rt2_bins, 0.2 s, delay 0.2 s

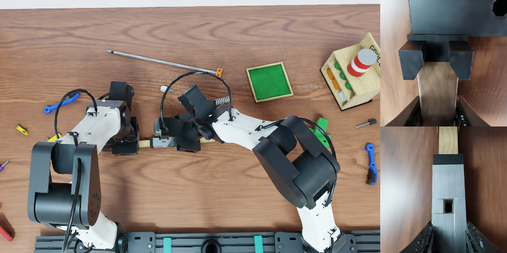R 288 116 20, -6 64 -77, 100 8 -1, 24. L 280 235 17, -1 1 -100, 100 7 0, 22. Camera 22 31 905, 33 3 -94, 0 -100 -4

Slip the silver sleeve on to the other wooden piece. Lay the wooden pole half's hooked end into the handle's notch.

0 129 128 129 127 128 128 135 128 128 128 129 128 128 143
